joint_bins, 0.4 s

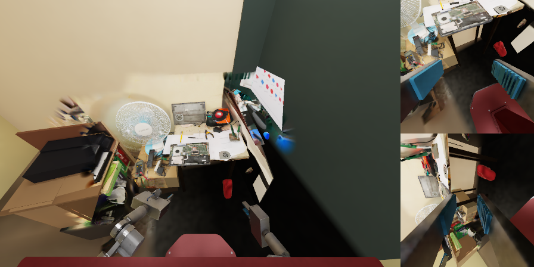R joints 78 -106 84 69 7 -5 -118, 307 -244 98, 80 21 -57, -55 -14 -82, 31. L joints -63 -94 124 -105 29 41 -15, 355 196 152, 66 -25 -71, -36 -93 -1, 74. Torso joints 333. Base. Camera 58 -1 906, 71 0 -70, 0 -100 0

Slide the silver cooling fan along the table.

128 128 128 128 128 128 128 104 128 128 128 128 128 128 128 255 128 144 130 128
